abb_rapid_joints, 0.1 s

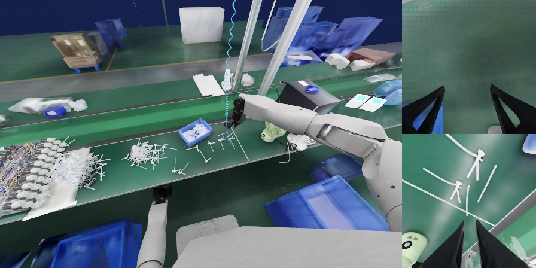R joints -63 -46 80 76 17 4 76, 657 -282 70, 0 0 -100, 83 56 0, 22. L joints -8 7 -2 -61 -3 13 -1, 461 294 -320, 64 8 -76, -7 -98 -17, 89. Torso joints -309. Base. Head -12 53. Camera 169 47 710, 59 -12 -80, -20 -98 0
T_ROB_R: MoveAbsJ [-62.9,-46.3,79.6,75.9,17.4,4.0,75.9], vmax, fine, tool0;
T_ROB_R: g_MoveTo 22.3;
T_ROB_L: MoveAbsJ [-8.1,6.7,-1.9,-61.1,-3.2,13.3,-1.1], vmax, fine, tool0;
T_ROB_L: g_MoveTo 89.1;
Set_torso [-308.9];
Set_base [0.0,0.0,0.0];
Set_head [-11.8,52.9];

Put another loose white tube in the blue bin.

T_ROB_R: MoveAbsJ [-62.9,-46.7,79.6,75.9,17.4,4.4,75.7], vmax, fine, tool0;
T_ROB_R: g_MoveTo 24.1;
T_ROB_L: g_MoveTo 88.9;
Set_base [0.0,-0.2,0.0];
